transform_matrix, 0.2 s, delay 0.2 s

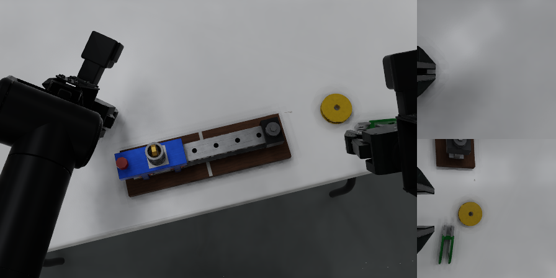R 365 -208 136, 42 0 -91, 1 -100 1, 42. L 522 199 21, 28 -21 -94, -60 -80 0, 8. Camera 212 70 825, 27 -5 -96, -19 -98 0
right matrix: 0.908 0.006 0.420 0.365 0.008 -1.000 -0.004 -0.208 0.420 0.007 -0.908 0.136; gripper: 0.042
left matrix: 0.753 -0.598 0.276 0.522 -0.560 -0.802 -0.208 0.199 0.345 0.002 -0.939 0.021; gripper: 0.008

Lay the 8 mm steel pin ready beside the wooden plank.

right matrix: 0.907 0.005 0.420 0.365 0.007 -1.000 -0.003 -0.208 0.420 0.006 -0.907 0.136
left matrix: 0.751 -0.599 0.276 0.524 -0.563 -0.801 -0.206 0.199 0.345 0.000 -0.939 0.018; gripper: 0.000
